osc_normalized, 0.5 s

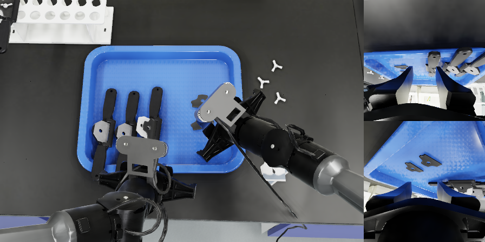R 301 -57 68, 53 46 -71, -73 68 -11, 42. L 195 57 71, 60 -13 -79, 14 99 -6, 38. Camera -3 0 846, 35 0 -94, 1 -100 0

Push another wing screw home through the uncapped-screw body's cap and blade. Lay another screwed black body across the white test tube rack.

[0.075, -0.346, -0.038, 0.103, -0.217, -0.357, 0.14, -0.001, 0.008, -0.003, 0.005, 0.004, -0.001, 0.10]
